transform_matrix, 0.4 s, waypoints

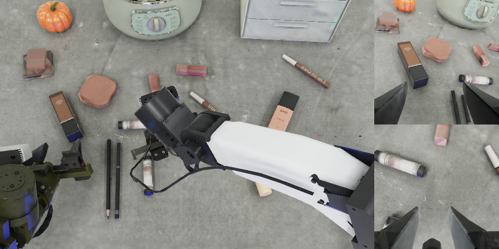R 349 19 56, 49 18 -85, 37 -93 1, 32. L 303 214 109, 89 -9 -45, 1 -98 21, 62. Camera 21 -10 703, 48 0 -88, -1 -100 0
right matrix: 0.792 0.366 0.489 0.349 0.319 -0.931 0.179 0.019 0.520 0.014 -0.854 0.056; gripper: 0.032
left matrix: 0.456 0.008 0.890 0.303 0.194 -0.977 -0.090 0.214 0.869 0.213 -0.447 0.109; gripper: 0.062

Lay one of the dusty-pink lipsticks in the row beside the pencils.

right matrix: 0.598 0.667 0.444 0.396 0.548 -0.745 0.380 0.001 0.585 0.016 -0.811 0.063; gripper: 0.037
left matrix: 0.634 0.091 0.768 0.346 0.183 -0.982 -0.035 0.172 0.751 0.163 -0.639 0.099; gripper: 0.046
